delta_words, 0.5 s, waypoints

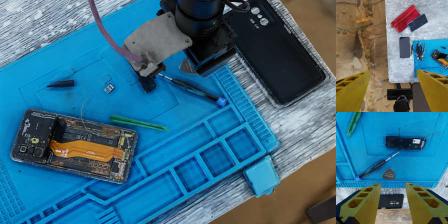R 36 623 309, -2 100 3, -55 -3 84, 49. L -467 360 -16, -22 89 41, 88 0 48, 94. Camera 667, 0 95 32, 100 0 0

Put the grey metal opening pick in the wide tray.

R right 5 down 35 near 11 tipnear 2 ccw 3 tipright 2 close 1
